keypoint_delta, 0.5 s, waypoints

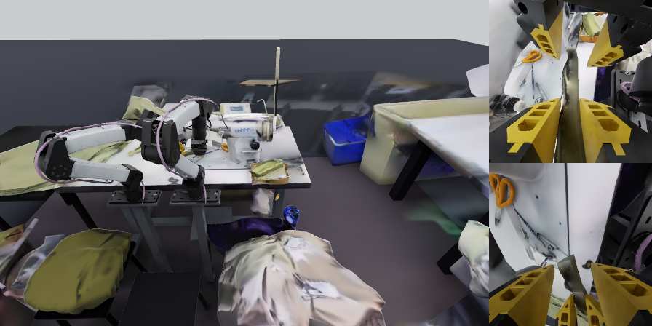R -197 558 829, -12 97 22, 8 23 -97, 50. L -276 560 816, 72 64 27, 27 10 -96, 25. Camera 712, 0 61 79, 100 0 0

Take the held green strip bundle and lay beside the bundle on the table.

R544483504505505490510499498 L460534499482516513480519499
